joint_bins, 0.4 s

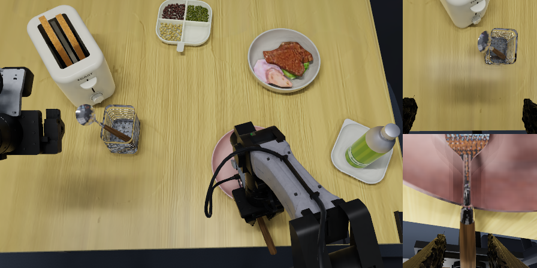R joints 16 93 53 -72 0 0, 159 -164 49, -37 -10 -92, 27 -96 0, 39. L joints 11 78 99 -85 6 10, 276 249 308, 45 -2 -89, -2 -100 1, 94. Camera 40 -28 873, 36 -1 -93, -2 -100 0

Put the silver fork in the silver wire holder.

128 127 127 128 128 129 95 128 128 128 128 128 128 255
